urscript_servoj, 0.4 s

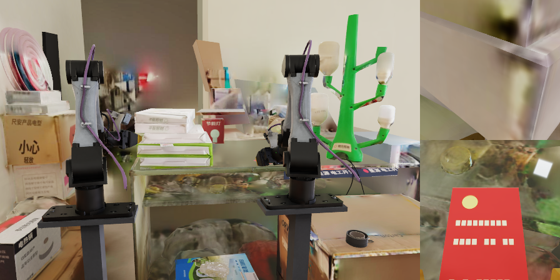R joints -15 116 38 45 -25 -16, 434 -307 13, 84 21 -50, 24 -97 0, 59. L joints 11 123 55 56 68 10, 464 195 112, 53 -84 -8, -84 -53 3, 0. Camera -711 61 315, 98 -12 -18, -12 -99 0
servoj([-0.2658, 2.0171, 0.6547, 0.7835, -0.4336, -0.2763]) # right
rq_move(93) # right
servoj([0.1918, 2.1470, 0.9596, 0.9725, 1.1955, 0.1743]) # left
rq_move(255) # left

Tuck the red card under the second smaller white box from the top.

servoj([-0.2645, 2.0488, 0.6637, 0.7883, -0.4233, -0.2687]) # right
rq_move(122) # right
